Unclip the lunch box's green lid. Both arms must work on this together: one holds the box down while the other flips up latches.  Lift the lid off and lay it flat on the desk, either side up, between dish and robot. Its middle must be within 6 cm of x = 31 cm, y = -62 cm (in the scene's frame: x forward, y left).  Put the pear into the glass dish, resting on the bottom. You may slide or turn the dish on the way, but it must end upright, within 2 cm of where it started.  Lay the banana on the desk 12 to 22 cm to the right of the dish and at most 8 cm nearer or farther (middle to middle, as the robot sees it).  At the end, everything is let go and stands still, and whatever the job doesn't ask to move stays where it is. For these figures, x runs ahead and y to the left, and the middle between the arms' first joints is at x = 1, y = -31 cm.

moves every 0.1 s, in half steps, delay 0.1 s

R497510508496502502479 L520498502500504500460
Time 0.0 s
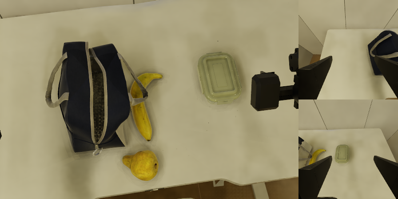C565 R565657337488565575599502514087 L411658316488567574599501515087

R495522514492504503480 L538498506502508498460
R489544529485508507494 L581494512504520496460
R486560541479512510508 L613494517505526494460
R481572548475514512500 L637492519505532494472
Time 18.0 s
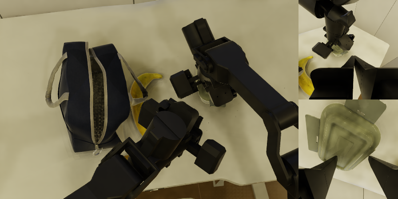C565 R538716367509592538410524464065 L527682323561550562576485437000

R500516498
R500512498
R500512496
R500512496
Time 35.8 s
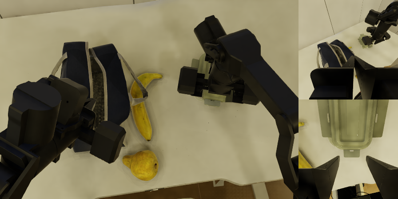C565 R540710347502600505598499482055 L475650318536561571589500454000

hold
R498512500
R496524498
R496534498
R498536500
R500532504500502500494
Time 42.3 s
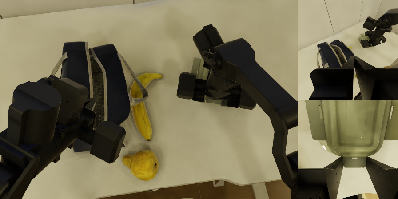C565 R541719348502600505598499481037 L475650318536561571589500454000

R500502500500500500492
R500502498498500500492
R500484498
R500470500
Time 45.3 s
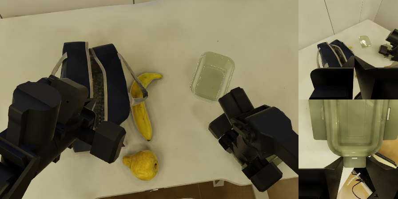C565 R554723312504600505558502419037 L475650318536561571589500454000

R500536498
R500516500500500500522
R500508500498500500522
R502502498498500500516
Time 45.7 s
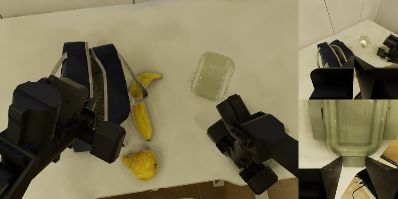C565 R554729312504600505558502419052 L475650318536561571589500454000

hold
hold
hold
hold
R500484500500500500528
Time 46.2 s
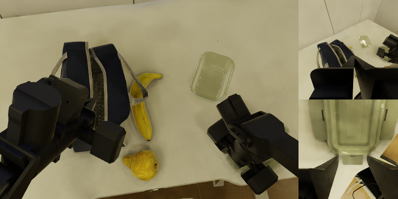C565 R554729312504600504558501418058 L475650318536561571589500454000

R500468500500500500528
R498432502502500500515
R496408500
R470408501500514500500
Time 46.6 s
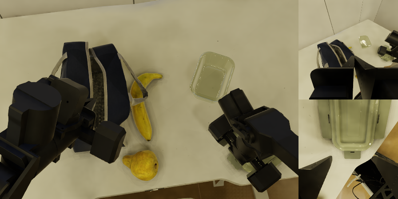C565 R554720312503600505558502419086 L475650318536561571589500454000

R446424499498528500500
R410452499498544500500
R390472495496554500500
R376484496498560500500
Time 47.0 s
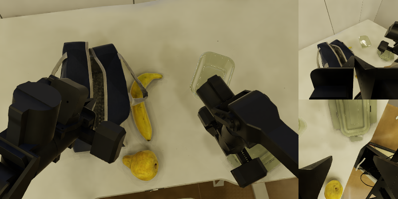C565 R541707312506600503540500408086 L475650318536561571589500454000

R374484496498564500500
R372486496498564500500
R372486496496564502500
R388488495496556502500
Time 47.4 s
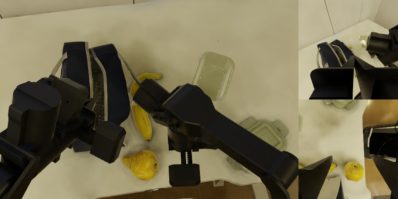C565 R515705311508600500497500400086 L475650318536561571589500454000

R400490496498548500500
R432494497498532500500
R458496498498520500500
R484498500498510500500
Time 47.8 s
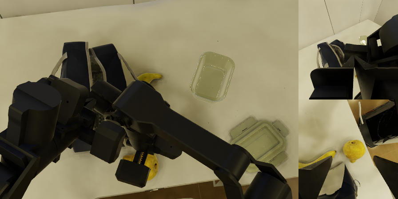C565 R498703310508600497469500405086 L475650318536561571589500454000

R494498501
hold
hold
hold
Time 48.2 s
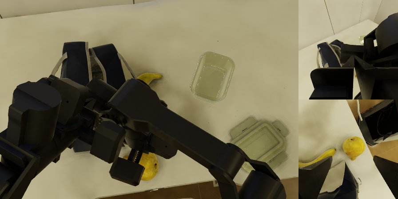C565 R497703311508600497465500406086 L475650318536561571589500454000

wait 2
R501516494500498500500
R503530492
R503550490500496500500
R503558490502496500500
R505562492
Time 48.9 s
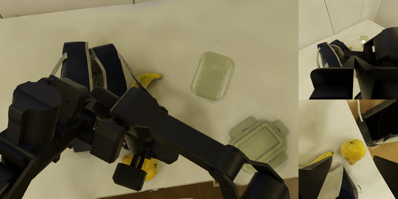C565 R498710309508600496467499406086 L475650318536561571589500454000

R504558496
R502544498
R502532500
R500516500500500500472
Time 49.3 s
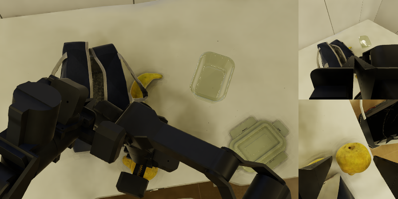C565 R498721308508600497468500405086 L475650318536561571589500454000

R500506500500500500472
R500500500500500500486
R500500500500500500491
R500500500500500500491
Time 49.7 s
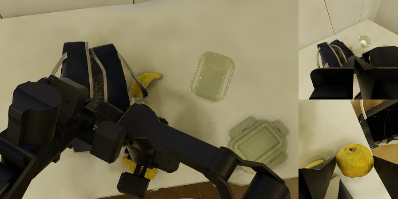C565 R499722308508600497468499405068 L475650318536561571589500454000

R500500500500500500491
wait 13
R500482500
R500466500
R502432504500496500490
R503410506
R523420532502476498490
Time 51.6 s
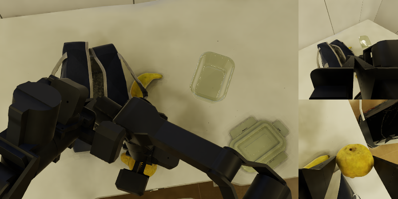C565 R498713309508600497469499405068 L475650318536561571589500454000

R541444554505458494490
R564472587507436491490
R577490602507424489490
R584500611507418489490
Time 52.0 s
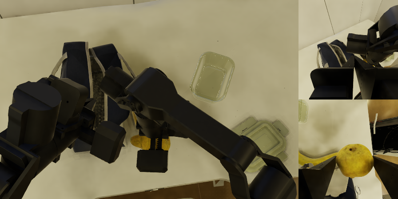C565 R507703321512599502501501400068 L475650318536561571589500454000

R582500612507416489490
R580498610509416489490
R582498610509418489490
R582500612507418489490
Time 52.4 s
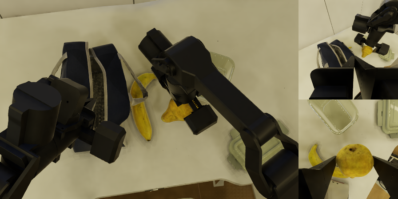C565 R523703343514598512556502417068 L475650318536561571589500454000

R582500612507416487490
R571500597507426489490
R562498586507436491490
R539498558504458496490
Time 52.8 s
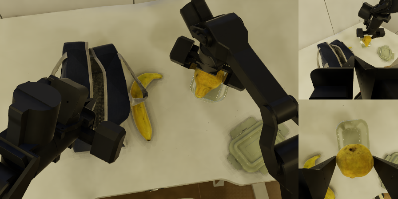C565 R539704364510597522591500459068 L475650318536561571589500454000

R525498537504472498490
R509498515502488498490
R503498506
hold
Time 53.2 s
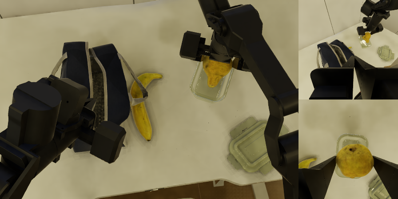C565 R543704370507597525597499476068 L475650318536561571589500454000

hold
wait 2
R500512500
R500524500
R500536500
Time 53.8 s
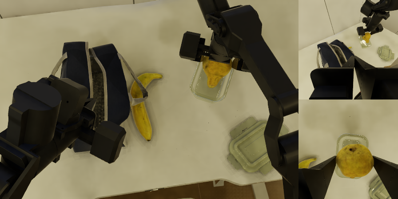C565 R543706370507597525597499475068 L475650318536561571589500454000

R500540502
R500536502
R502534500
R502528500
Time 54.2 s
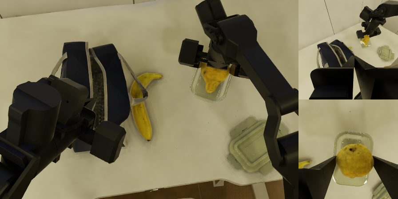C565 R543713370507597525597499475068 L475650318536561571589500454000

R500524502
R500512502500502500519
R500504500500502500519
R500500498500500500513
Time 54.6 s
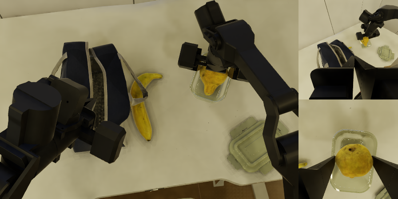C565 R543717371507597525597499475080 L475650318536561571589500454000

hold
hold
hold
hold
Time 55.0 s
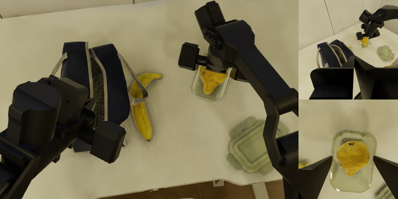C565 R543717370507597525597499475085 L475650318536561571589500454000

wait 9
R500508502
R500516500
R510516499
R520514496
R527512495
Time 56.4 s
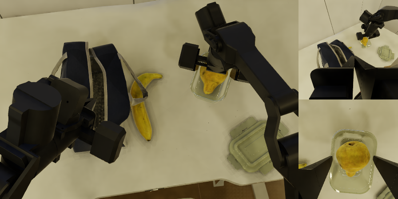C565 R544717371507596527597500475085 L475650318536561571589500454000

R527512493
R517512494
R506512497
R502512496
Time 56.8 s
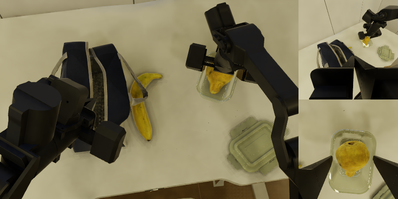C565 R548717371507596527597500475085 L475650318536561571589500454000

R502512496
R502512496
R502512496
R502512496
R502512496
R502512496
R503494494
R503478492
R501444492
R499414492
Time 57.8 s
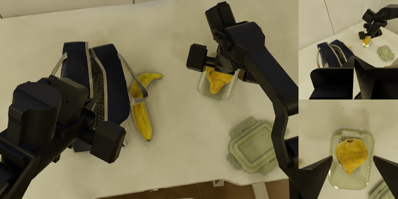C565 R548715369507597524597499475085 L475650318536561571589500454000

R474430473514492505471
R448464453525484508471
R418508430537474512484
R403522420545470512506
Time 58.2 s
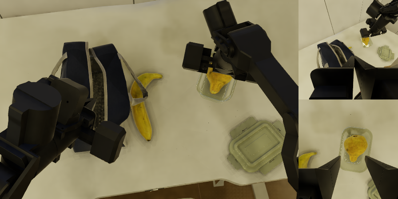C565 R542704363501593536598506482053 L475650318536561571589500454000

R398532416549468513500
R398532416549468515500
R398530416549468515500
R398530414549468515500
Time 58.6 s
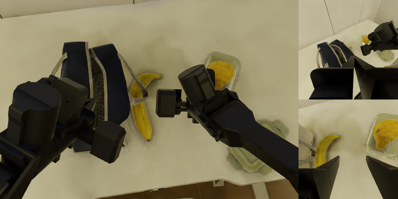C565 R521710346481576563598517509055 L475650318536561571589500454000

R411526423545472512500
R422522432539476512500
R448512457525484508500
R467510471516490506500
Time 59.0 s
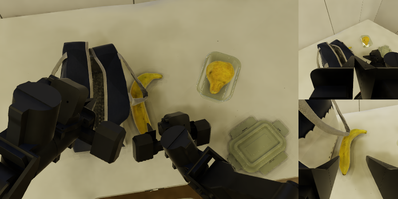C565 R504714332462552576592519533055 L475650318536561571589500454000

R487504489508496501500
R496504496
hold
hold
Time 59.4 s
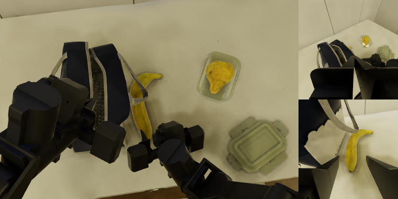C565 R502715329459548578591519537055 L475650318536561571589500454000

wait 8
R493510507500498500494
R485520513500496500494
R480534520500494500500
R476542524500494500500
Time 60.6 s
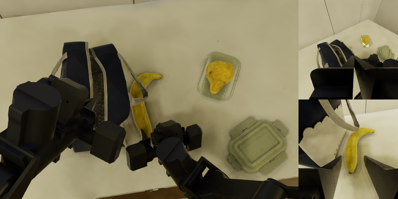C565 R500718331458548577591519538048 L475650318536561571589500454000

R475538528
R477532530
R483522527
R488518521
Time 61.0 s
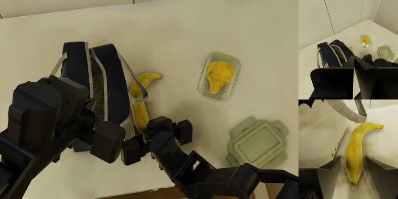C565 R496725336456548576590519540048 L475650318536561571589500454000

R493508511500498500468
R496504504500498500468
R498500500500498500482
R498500500500500500486
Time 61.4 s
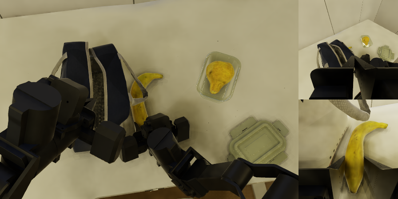C565 R494727338456548576589519540031 L475650318536561571589500454000

R500502500500500500487
R500502500500500500487
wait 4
R508490499
R517480496
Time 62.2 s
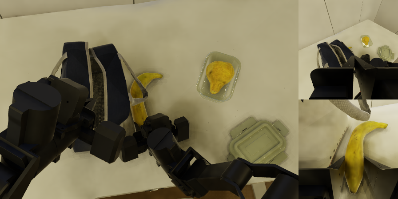C565 R494727338456548576589519540030 L475650318536561571589500454000

R543482494
R565486496
R575482497
R571476497
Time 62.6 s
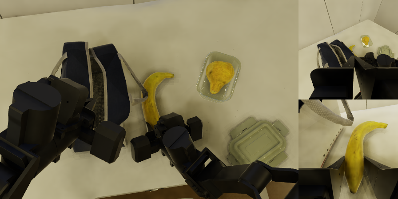C565 R504724337456548576590519540030 L475650318536561571589500454000

R552448501
R538422506
R527410511
R523412508
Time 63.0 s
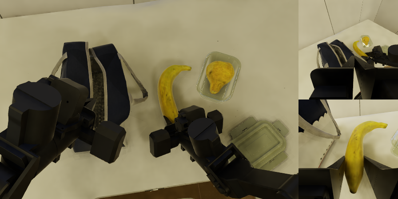C565 R514712338456548575590519540030 L475650318536561571589500454000

R515436508
R510458505
R504480502
R502492502
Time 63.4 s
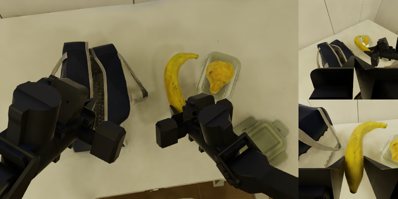C565 R516702339456548575589520540030 L475650318536561571589500454000

hold
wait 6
R518498506500502500490
R535500511500504500490
R574500527500510500490
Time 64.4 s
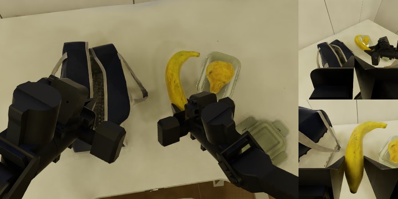C565 R518701340456548576590520539030 L475650318536561571589500454000

R603502538500514500490
R622500544500518500490
R626500544498518500490
R628500544500518500490
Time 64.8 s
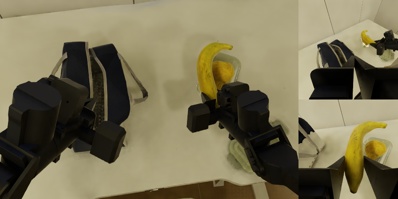C565 R539701348464548580593520530030 L475650318536561571589500454000

R628498546500516500490
R628500546500516500490
R628498546500518500490
R609512541500516500490
